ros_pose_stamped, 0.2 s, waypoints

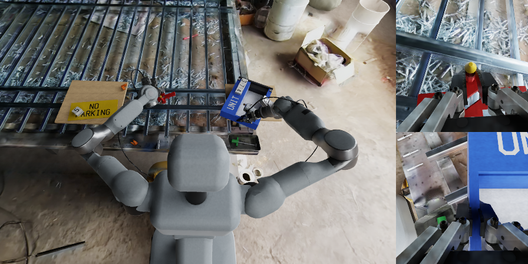R 527 -244 148, 24 56 -79, 91 -42 -2, 10. L 713 227 168, 69 -6 -72, 21 -94 28, 13. Camera -197 8 1206, 51 -1 -86, 2 -100 3
right_pose: {position: {x: 0.5270, y: -0.2437, z: 0.1484}, orientation: {x: -0.799, y: -0.508, z: -0.266, w: 0.179}}
right_gripper: {position: 0.0099}
left_pose: {position: {x: 0.7130, y: 0.2275, z: 0.1676}, orientation: {x: 0.916, y: 0.152, z: 0.359, w: 0.094}}
left_gripper: {position: 0.0128}

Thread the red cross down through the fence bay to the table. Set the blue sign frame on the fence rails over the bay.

right_pose: {position: {x: 0.5221, y: -0.2552, z: 0.1499}, orientation: {x: -0.783, y: -0.532, z: -0.265, w: 0.184}}
right_gripper: {position: 0.0000}
left_pose: {position: {x: 0.7234, y: 0.1755, z: 0.1653}, orientation: {x: 0.915, y: 0.155, z: 0.361, w: 0.090}}
left_gripper: {position: 0.0000}
